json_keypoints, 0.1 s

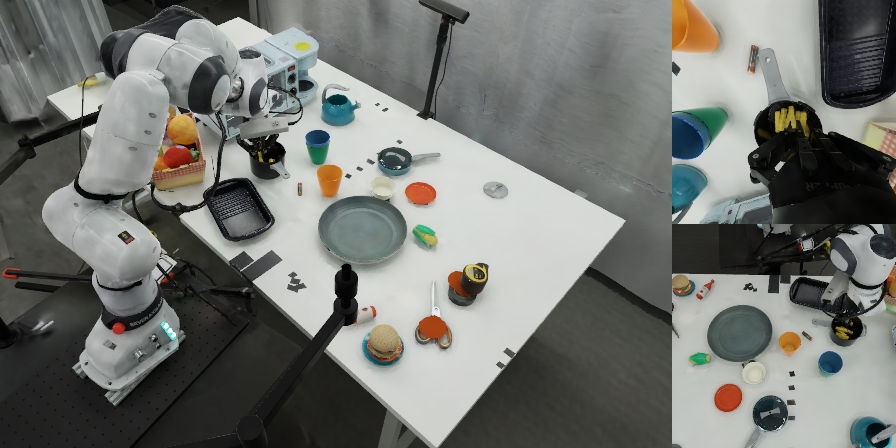R 611 184 74, -2 2 -100, -81 59 2, 11. Camera -273 -717 1110, 56 39 -74, 57 -82 0
{"arm": {"points": [612.6, 182.2, 194.1, 623.0, 175.1, 73.8, 598.0, 193.4, 74.6]}}

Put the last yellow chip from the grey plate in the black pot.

{"arm": {"points": [621.0, 184.2, 184.3, 629.5, 178.6, 64.3, 613.4, 190.5, 64.3]}}
